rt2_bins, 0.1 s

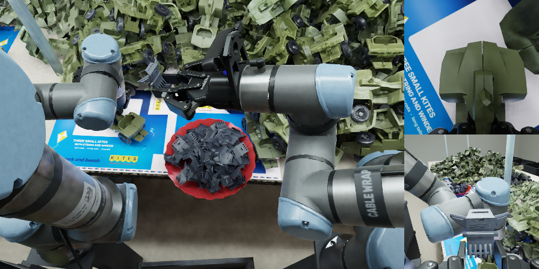R 232 110 331, 23 92 -33, 97 -25 -1, 36. L 335 314 40, 9 19 -98, 90 -43 0, 19. Camera -118 -10 731, 53 7 -85, 12 -99 -1

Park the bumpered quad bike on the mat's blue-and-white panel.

0 128 128 128 128 128 128 255 127 128 131 125 128 139 255
